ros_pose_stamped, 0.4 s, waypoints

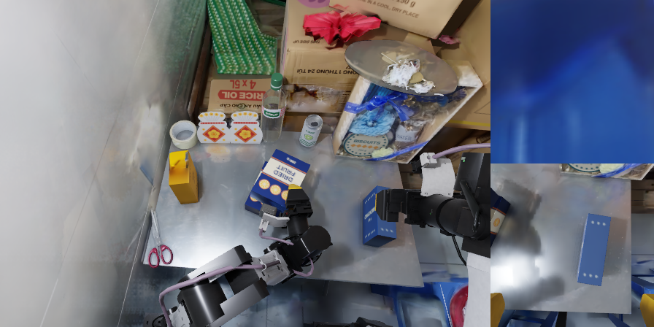R 272 -275 317, 50 -1 -86, 1 -100 2, 94. L 359 -54 138, 99 15 -9, 10 -7 99, 43. Camera 53 52 866, 47 3 -88, 5 -100 -1
right_pose: {position: {x: 0.2724, y: -0.2752, z: 0.3166}, orientation: {x: 0.966, y: 0.006, z: 0.260, w: 0.009}}
right_gripper: {position: 0.0940}
left_pose: {position: {x: 0.3591, y: -0.0545, z: 0.1377}, orientation: {x: 0.506, y: 0.538, z: 0.529, w: 0.418}}
left_gripper: {position: 0.0431}

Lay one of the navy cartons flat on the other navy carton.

right_pose: {position: {x: 0.2725, y: -0.2751, z: 0.3167}, orientation: {x: 0.965, y: 0.006, z: 0.260, w: 0.009}}
left_pose: {position: {x: 0.3538, y: -0.0597, z: 0.0988}, orientation: {x: 0.455, y: 0.552, z: 0.548, w: 0.434}}
left_gripper: {position: 0.0326}
